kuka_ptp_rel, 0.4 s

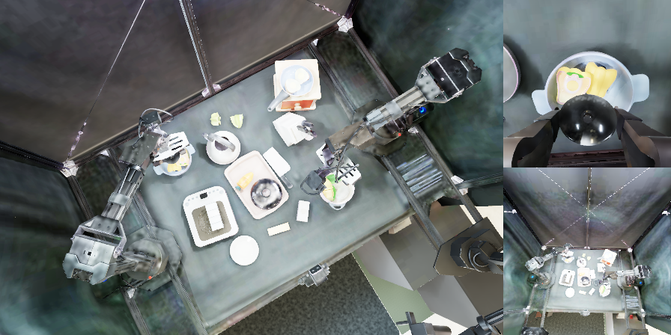R joints 0 -8 34 21 75 -16, -74 -226 119, -33 -19 -92, -93 -13 36, 54. L joints 46 2 20 1 66 -40, 251 232 108, 4 -1 -100, 9 100 0, 49. Camera -83 119 1127, 16 -10 -98, -49 -87 0

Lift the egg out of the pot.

R: PTP_REL {A1 0.39, A2 2.63, A3 -1.17, A4 0.71, A5 -0.93, A6 -0.33}
R: GRIP(54.4)
L: PTP_REL {A1 0.06, A2 0.08, A3 -0.12, A4 0.00, A5 0.04, A6 0.07}
L: GRIP(5.3)
